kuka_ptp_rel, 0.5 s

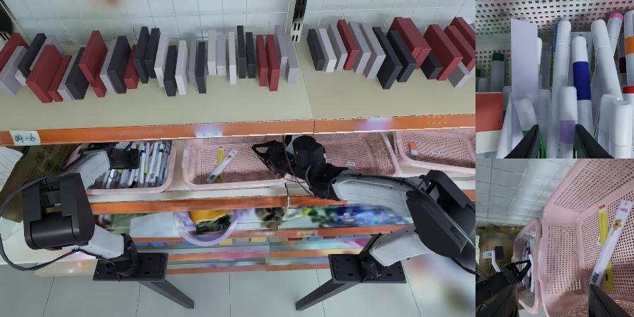R joints 44 84 40 24 -6 73, 302 -34 168, 59 73 -34, -1 -41 -91, 46. L joints 10 83 45 -20 3 9, 340 403 65, 52 4 -85, 2 -100 -4, 23. Camera -178 20 867, 55 1 -84, 1 -100 -1

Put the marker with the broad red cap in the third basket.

R: GRIP(46.1)
L: PTP_REL {A1 0.93, A2 -7.78, A3 0.80, A4 -7.11, A5 -0.68, A6 1.73}
L: GRIP(23.5)
